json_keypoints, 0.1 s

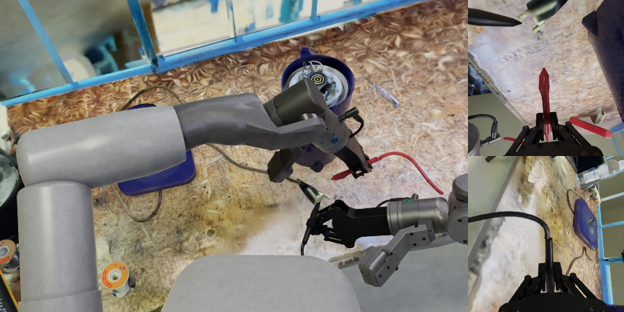R 352 -51 70, 8 90 -43, 44 36 83, 11. L 458 -143 121, 19 -51 -84, 96 27 5, 10. Camera -4 -9 845, 54 13 -83, 9 -99 -9
{"right": {"points": [343.0, -158.7, 121.6, 345.5, -56.5, 56.9, 359.0, -45.3, 82.6]}, "left": {"points": [435.7, -81.8, 222.4, 472.3, -138.6, 122.1, 443.7, -146.6, 120.7]}}

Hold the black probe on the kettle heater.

{"right": {"points": [343.2, -158.7, 121.8, 348.0, -54.5, 61.6, 356.7, -47.3, 78.1]}, "left": {"points": [436.6, -82.5, 212.1, 467.9, -140.0, 111.0, 448.6, -145.3, 110.0]}}
